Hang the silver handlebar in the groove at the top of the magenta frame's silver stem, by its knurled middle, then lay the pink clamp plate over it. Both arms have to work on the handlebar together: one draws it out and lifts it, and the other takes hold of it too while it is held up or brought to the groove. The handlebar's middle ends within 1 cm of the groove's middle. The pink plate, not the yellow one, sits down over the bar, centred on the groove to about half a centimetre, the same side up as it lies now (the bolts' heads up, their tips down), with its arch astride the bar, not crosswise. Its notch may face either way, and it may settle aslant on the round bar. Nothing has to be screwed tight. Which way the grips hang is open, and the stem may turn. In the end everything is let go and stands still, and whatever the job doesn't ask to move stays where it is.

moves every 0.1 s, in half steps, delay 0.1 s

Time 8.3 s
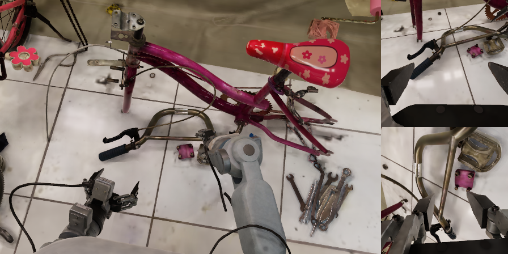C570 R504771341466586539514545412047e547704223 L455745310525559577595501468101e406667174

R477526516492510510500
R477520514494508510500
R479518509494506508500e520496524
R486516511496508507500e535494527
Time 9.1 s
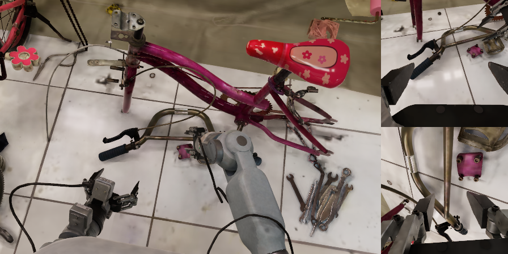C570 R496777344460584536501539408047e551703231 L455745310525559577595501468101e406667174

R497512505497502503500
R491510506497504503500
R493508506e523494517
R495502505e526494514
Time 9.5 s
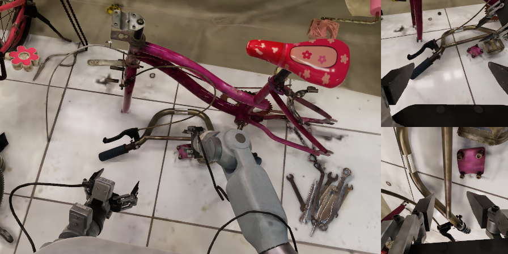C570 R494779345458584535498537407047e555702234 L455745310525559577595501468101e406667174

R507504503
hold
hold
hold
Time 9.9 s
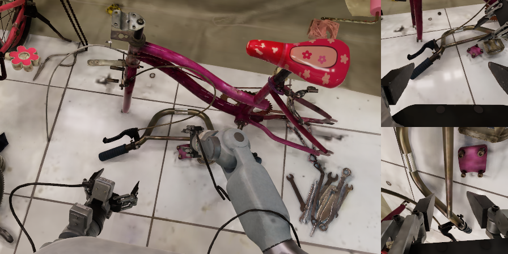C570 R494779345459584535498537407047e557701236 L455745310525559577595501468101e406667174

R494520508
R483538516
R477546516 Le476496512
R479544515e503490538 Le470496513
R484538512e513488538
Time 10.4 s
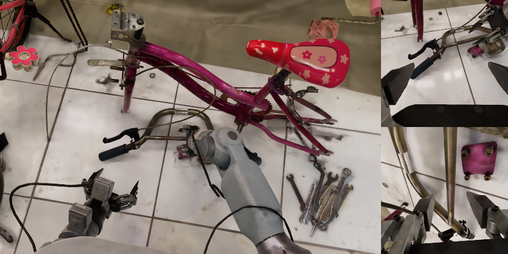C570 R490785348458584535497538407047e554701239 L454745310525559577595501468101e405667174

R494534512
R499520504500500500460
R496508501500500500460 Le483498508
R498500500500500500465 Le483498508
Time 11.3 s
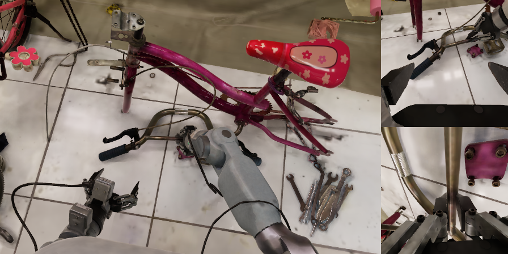C570 R489790350459584536497538408011e555699244 L455745310525559577595501468101e401666176

R498442490 L501480504480512478460
R492422485e548496487 L489472515483514479460
R484412483507498503490e554494483 L492474516485512481478
R484424477507496503490 L490482511486510485490
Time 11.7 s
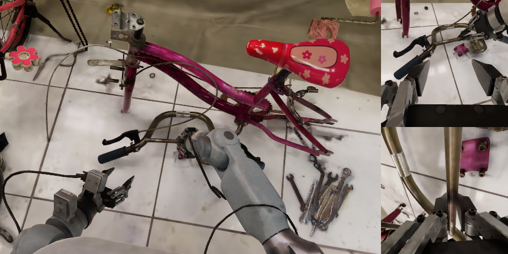C570 R490781344460585534497536407011e561700240 L456741311543563565590480460054e394666181

R483440463505498505490 L490484511487508487500
R487454445 L492486508486508485500
R489462437 L492484510486510485500e445488546
R487468464e529496477 L489492507492506492500e448480539
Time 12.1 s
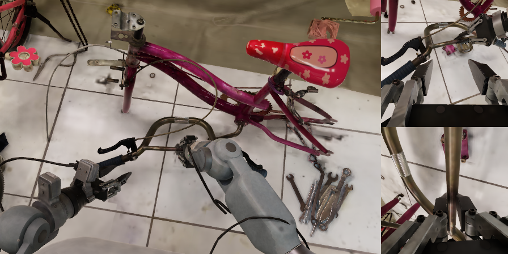C570 R490775335459585534497536407011e567700233 L456738311553564556584467458052e389666187

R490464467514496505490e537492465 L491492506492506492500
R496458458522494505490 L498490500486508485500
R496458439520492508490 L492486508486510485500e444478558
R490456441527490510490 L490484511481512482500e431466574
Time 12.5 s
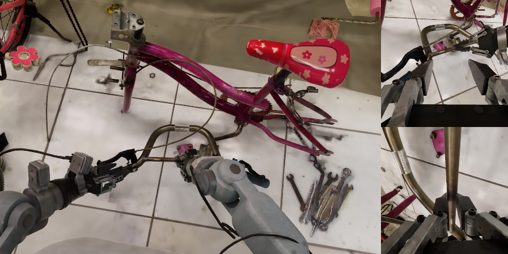C570 R489768324455580541499545411002e576697220 L456735312564561546577453456052e379663197

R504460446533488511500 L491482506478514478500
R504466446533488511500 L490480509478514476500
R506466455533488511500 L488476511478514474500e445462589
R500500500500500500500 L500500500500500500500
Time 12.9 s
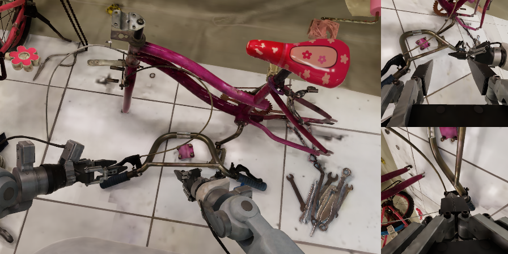C570 R490762316447566553501563423000e584694207 L456730313578555531563435457052e370660208

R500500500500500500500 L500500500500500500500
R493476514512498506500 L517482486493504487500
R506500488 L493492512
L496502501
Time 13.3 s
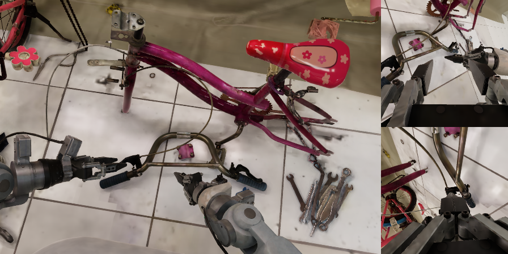C570 R490761314446564554502566424000e585692204 L457728313580553529560432457052e366656213

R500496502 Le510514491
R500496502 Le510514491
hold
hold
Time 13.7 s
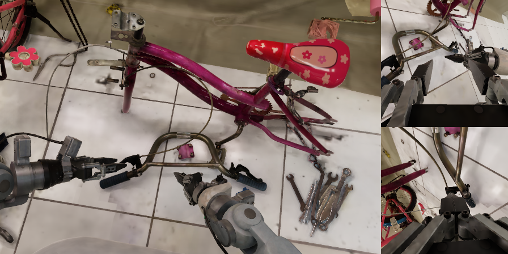C570 R490761315446564555501566425000e585692204 L457728313580553529560432458052e367657212

hold
hold
hold
hold
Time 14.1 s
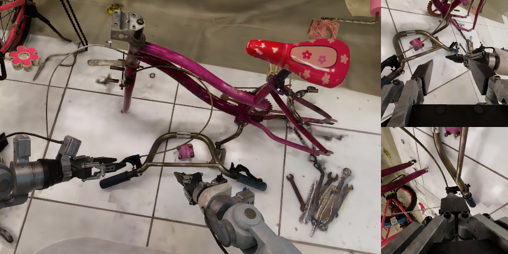C570 R490761315446564555501566425000e585693205 L456729313580553529560432458052e367657212

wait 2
R507520511491502496540
R513540520482506494540
R521556536475508491539 Le475466524
R525564535471510490519 Le468456532
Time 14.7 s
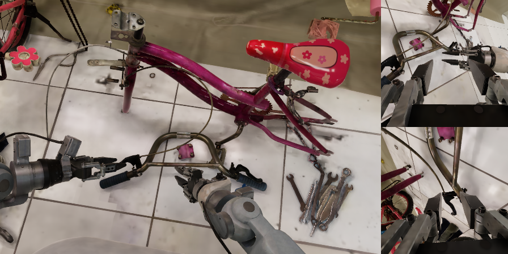C570 R491768317449571548501557418039e583694209 L456728314580552530560432458052e366657213

R519542530482508492507 L500508492
R515544527482506492500 L503504495
R513560528477506491500 Le473456535
R510544526484504493500e468512538 Le467446545
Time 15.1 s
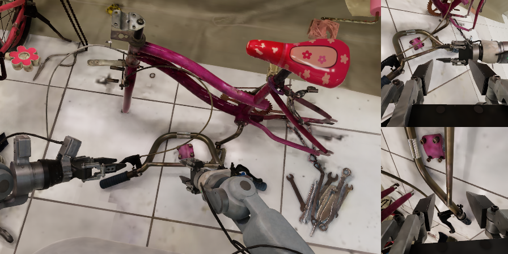C570 R494776322455579541500545411046e578697217 L457728314580552529560432458052e364653216

R501548520489504496500e466512531 L499506494
R491560523491504498500
R485556524 Le482466529
R486548518 Le480460536
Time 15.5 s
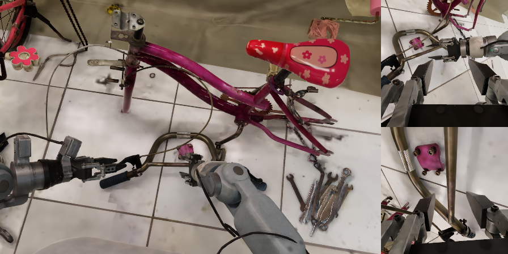C570 R493785326457583536498539408046e571700224 L457729313580553529560432458052e361648220

R492528508500500498460
R499512502500498498460
R502502501500498498466
R500502502500500498486
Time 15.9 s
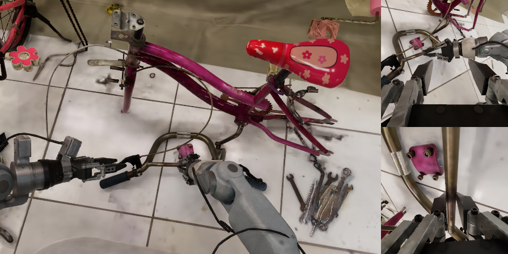C570 R491790328457583535499538408013e568700227 L456729313580553529560432458052e359644223

R500502500500500498490
R502502500500500500490
R500502500500500500490
R499472496
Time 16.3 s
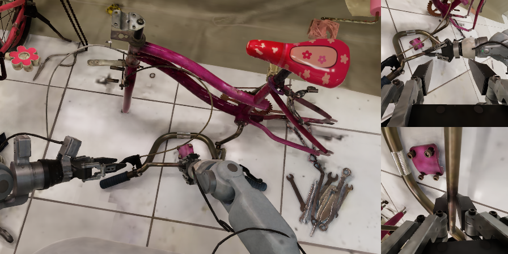C570 R491790328458583535499538408011e568700227 L456729313580553529560432458052e358643223

R501442494
R493420489
R484408492 Le493484516
R485416489 Le492480518
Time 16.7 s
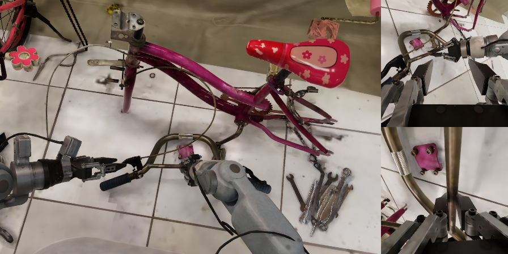C570 R493782325459585534499537407011e572699224 L456729313580553529560432458052e358643224

R492426475514496505490
R495432462523494509490
R494450458518494508490
R492452465523490509490
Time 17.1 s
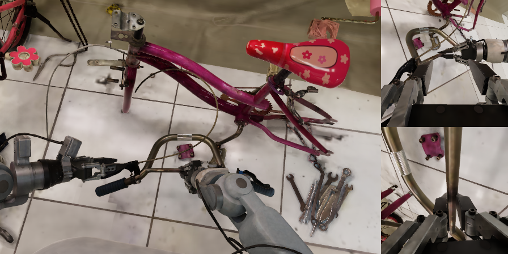C570 R493771318456581539500544410011e578697215 L456729313580553529560432458052e357641225

R494446475534488513490
R497452468538488514490 Le494488512
R497458470536488514490 Le494488512
R496458474536488514490
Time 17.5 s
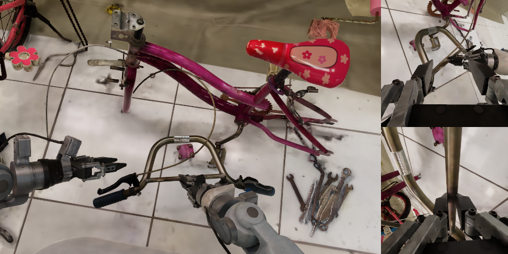C570 R493764311448567552503563422011e586692203 L456729313580553529560432458052e357640226

R497458478536488512490
R495460481536488512490
R495464481536488512490
R498464482536488512490
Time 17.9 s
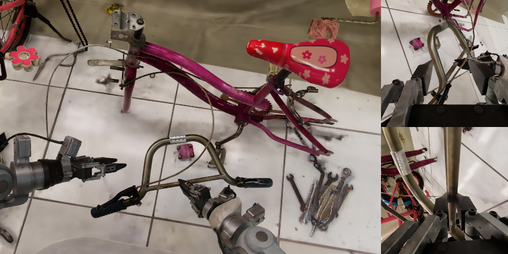C570 R493756307438548562503581441011e592686195 L456729313580553529560432458052e357640227

R496466484534488513490
R495464489534488513490e500496490 L499486504489506490500
R495464489536488512490e495502495 L498472509481512480500
R497462495536490514490 L489468521480514478500
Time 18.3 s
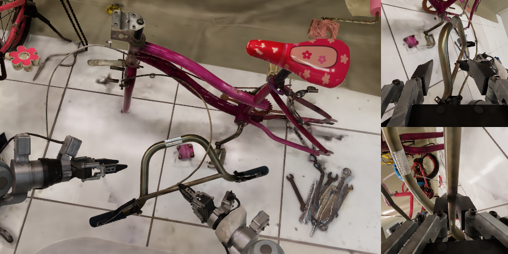C570 R492749303428524565501594466011e594684193 L457725313585548521552425460052e357640231

R495462497534490515490 L487470522478514478500e501504564
R492458502534490513490 L486468520478514476500e503508559
R493456504536490512490 L485464516478514476500
R493452506536488514490 L482456504478512478500
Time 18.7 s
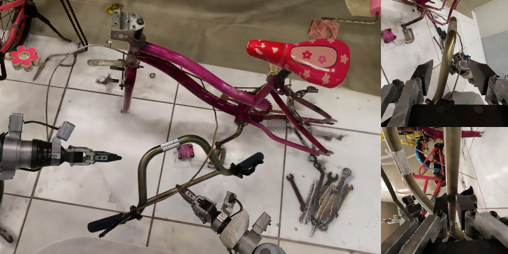C570 R491744302423505563496599487011e593686196 L456719314593536506536412468052e357641241

R492454508536488514490 L481444498480512478500e501494533
R492452510536490512490 L481438482483510481500e493462532
R490450511536490512490 L483438473484508485500
R490448511534490513490 L514456470489508490500
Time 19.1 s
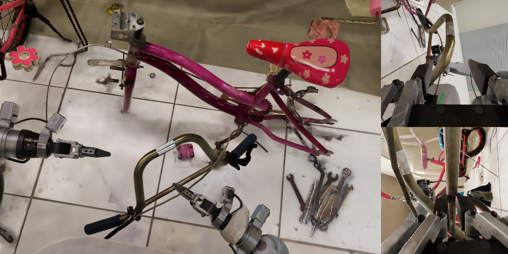C570 R489734301417481553487598514011e589690203 L453705311598520493518404479052e357639247

R491454514529492512490 L535476475492506494500
R493462512523494509490 L541482480495504495500e499488515
R496476509514496505490 L534492488e500490516
R499484506505500505490 L529500493
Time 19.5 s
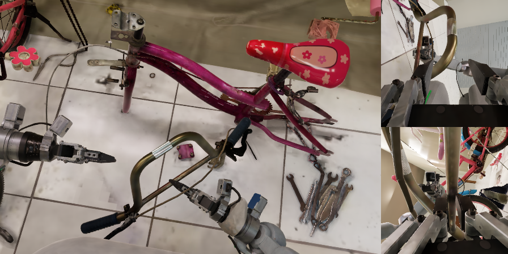C570 R488729302416471546482595527011e587692209 L459702307598517490515403483052e356636248

R501486504e493504496 L526502496
R499484504 L520500497
R501484504 L518498498e501496512
R501484504 L516500498e502494516
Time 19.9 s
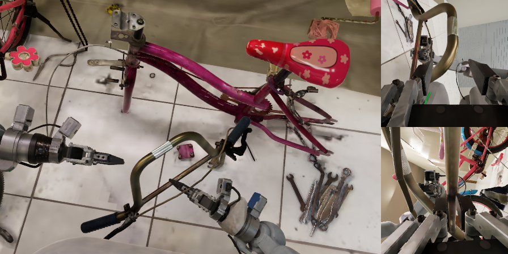C570 R488729303416470546481594527011e586693210 L464702307598516490514403483052e357637249

R499486504 L514502499
R499490502 L514500499
R499494502 L513498501
L508498500
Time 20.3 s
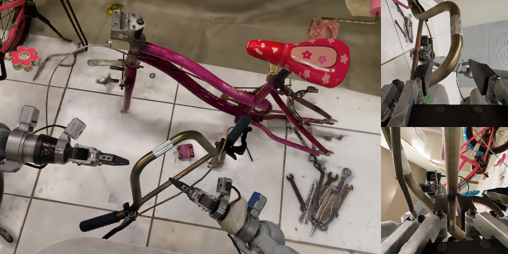C570 R488728303417469546480594528011e586693210 L466703306598517490515403483052e357637251

Le500494508
Le500492508
hold
hold
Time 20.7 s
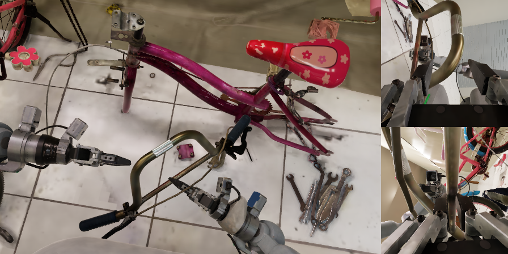C570 R488728303417468546480594528011e586693210 L467703306598517490515403483052e357637252

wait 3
L517500504
L530502507
L534500504
L526500506
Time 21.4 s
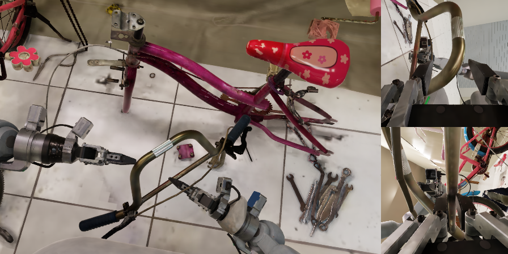C570 R488727303417468546480594528011e586693210 L470703307598517490515403483052e358639252

L521500503e504502518
L516500500e503496520
L514506497
L516504496
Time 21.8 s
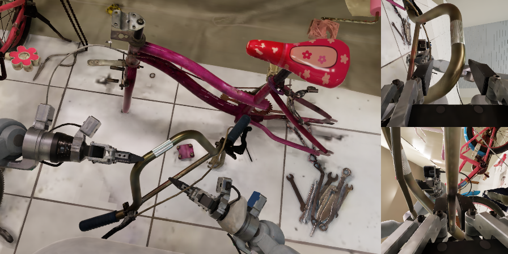C570 R488727303417468546480594528011e586693210 L474703307598516490514403482052e358640254

L516502498
L516502496e504498516
L510502498498502500460e502496516
L501502498498502500460
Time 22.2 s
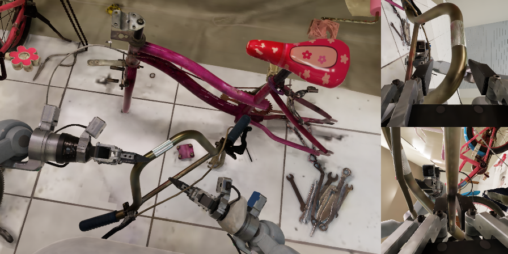C570 R488727303417468546480594528011e586693210 L477704307598516490514403483047e359641255

L499502502500500500460
L500504500500500500478
L500504500500500502480
L500504500500500502480
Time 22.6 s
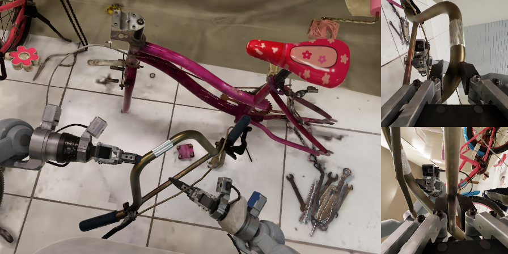C570 R488728303417468546480594528011e586693210 L478703307598516489514402483021e359641256

L498504500500500502480
L498504500
L498504500
hold
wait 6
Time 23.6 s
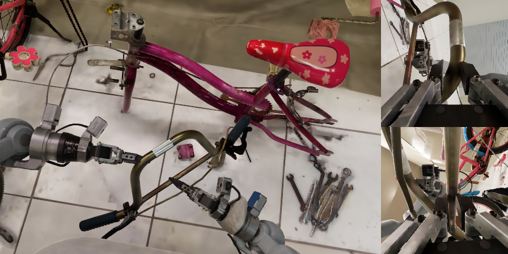C570 R488728303417469546480594528011e586693210 L478703307598516489514403483021e359641256

hold
hold
R500498500500500500525
R500498500500500500525
R500498500500500500521
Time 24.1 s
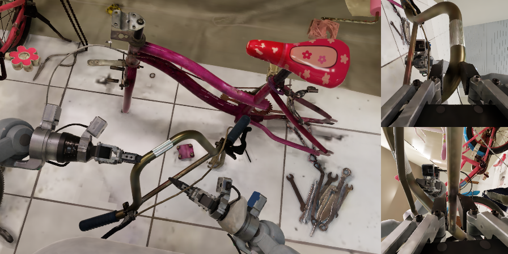C570 R488727303417468546480594528023e586693210 L477704307598517489515403482021e359641256

R502502500500500498506 L503492495
R502506501 L505492497
R502506501 L505492497
R502508500 L504492499
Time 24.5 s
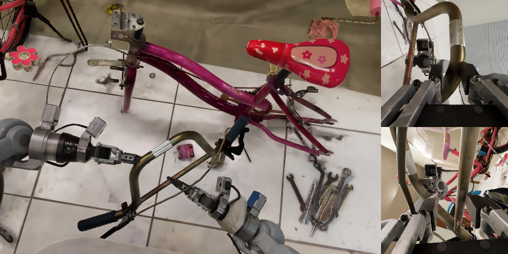C570 R487726303417468545479594529036e586693210 L477705307598518489516403483021e359640256

R502506500 L504492501
R525516484 L502492501
R551526472 L502492501
R542524476 L501496504
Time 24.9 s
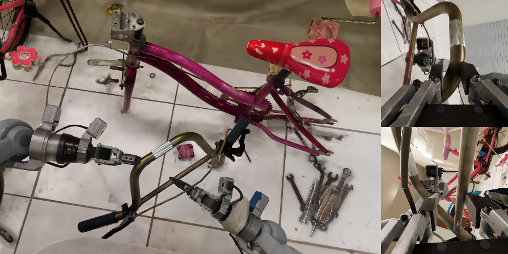C570 R492727301417467545479593529036e588692209 L477705307598517489515403483021e359640256

R539526474 L500472518500494498490
R548522466 L500448535501490498490
R539526474 L502458524502494500490e493464506
R534524478 L503458522502492500490e493462506
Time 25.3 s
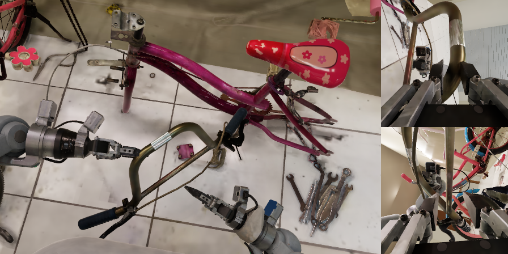C570 R501731297417468546480594529036e591689207 L477698312598516494515403483021e358636256

R537518473 L501450529500490500490
R543524472 L501442533502490500490
R540524470 L503444538502488500490
R544520469 L504444544502484500490
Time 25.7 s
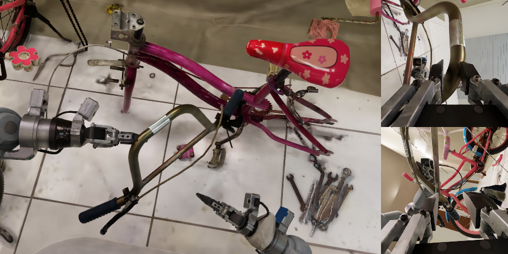C570 R507733293417468545479593529036e593688206 L477690317599517501516402485021e356630256

R542522470 L502448545504484499490
R544522469 L504454551502480500490
R546522467 L505462558500474500490
R540522470 L506468552502478500490
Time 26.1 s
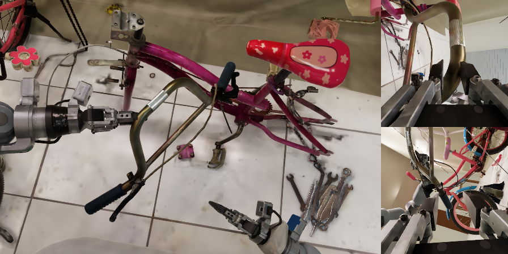C570 R515735288417467545479593529036e595686205 L478681327597516515518402488021e355625254

R521516483 L506474554501480498490
R504510491 L505480565501476498490
R499506494 L504480563504476499490
R499506494 L506484560502478500490
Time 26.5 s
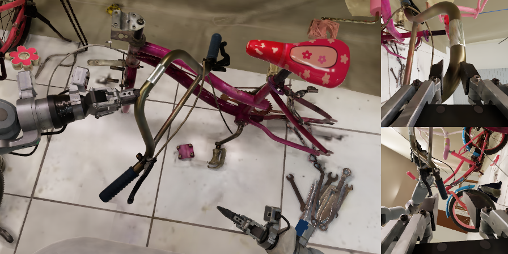C570 R519737286417468546480594529036e596685204 L478677340593516534520402492021e356625255

R499506494 L508486568501478498490
R499506494 L506486568504478499490
R499504494 L502486571504478499490
R499502496 L501490576502476500490
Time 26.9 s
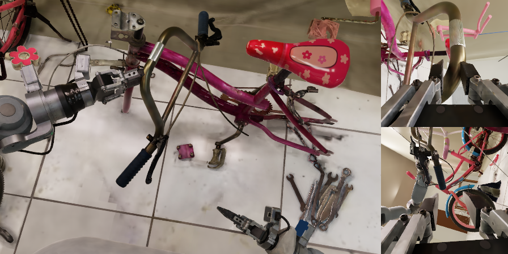C570 R519737285417468546480594528036e596685204 L480676353587515548520402495021e357631257

L500490572502478500490
L490492572504478499490
L484494574504476499490
L481496568502478500490
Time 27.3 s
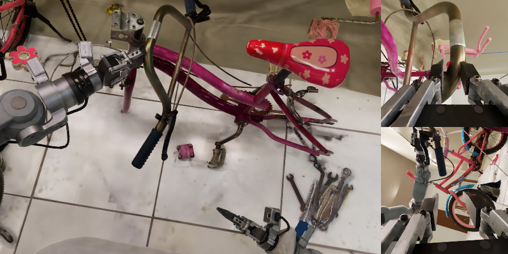C570 R519737285417469545480594528036e596685204 L479677365579515560520402498021e359637259

L472496554502484500490
L465494543504486501490
L462496538502486501490e500510492
L470496530502490501490e500512492
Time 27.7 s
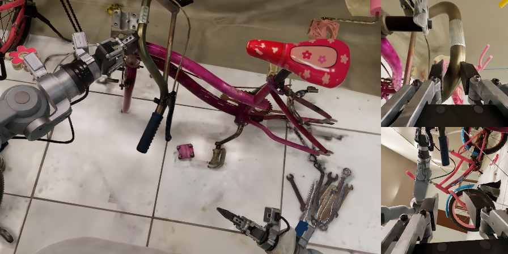C570 R519737285417469545480594528036e596685204 L473677375570515569520402501021e360640261

L474498522502492501490
L476498520502494501490
L479496515
L483494514502496501490
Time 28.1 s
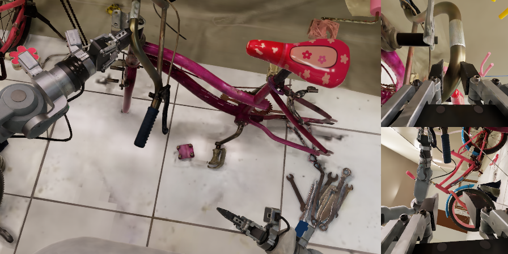C570 R519737285417469545480594528036e596685204 L469678378568516572520402502021e360641260

L483494514504494501490
L484494512
L484494512502496501490
L488494511
